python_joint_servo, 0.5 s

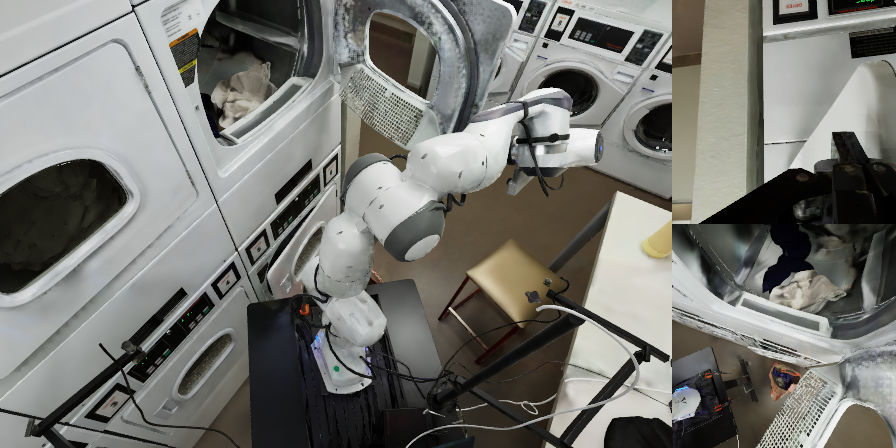R joints -63 2 -11 -106 51 88 -114, 344 -427 1519, 67 43 -61, -52 85 2, 0. Camera -351 84 2283, 56 -11 -82, -19 -98 0
arm.servo_j([-1.094, 0.031, -0.191, -1.855, 0.885, 1.541, -1.984])
arm.gripper.move(0.000)

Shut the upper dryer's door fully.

arm.servo_j([-1.075, -0.285, -0.177, -2.190, 0.802, 1.589, -2.019])
